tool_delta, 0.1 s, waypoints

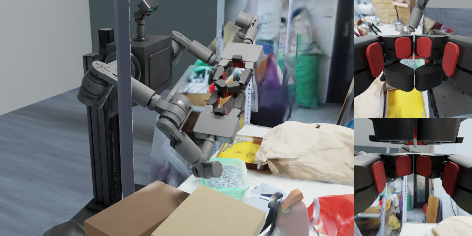R 254 526 1836, 38 -55 75, 89 0 -45, 1. L 215 516 1754, -39 54 -74, -87 3 48, 2. Base. Head 3 49. Camera 884, 0 34 94, 100 0 0

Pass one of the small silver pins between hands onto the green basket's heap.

R498501495500500500545 L500500500501500500498 E500499
